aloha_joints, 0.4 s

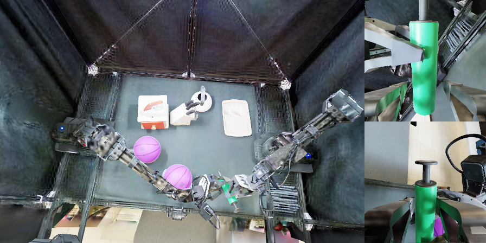R joints 41 -27 45 7 20 -66, -245 -198 223, -55 55 -63, 1 76 65, 29. L joints -29 39 -19 90 41 -40, -203 -183 199, 22 -94 -25, -48 12 -87, 47. Camera -296 0 1042, 39 1 -92, 8 -100 2
[-0.502, 0.683, -0.335, 1.568, 0.720, -0.697, 0.77, 0.708, -0.465, 0.784, 0.119, 0.347, -1.157, 0.47]

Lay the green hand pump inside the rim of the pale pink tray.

[-0.558, 0.562, -0.165, 1.598, 0.772, -0.764, 0.78, 0.672, -0.502, 0.801, 0.147, 0.420, -1.201, 0.00]
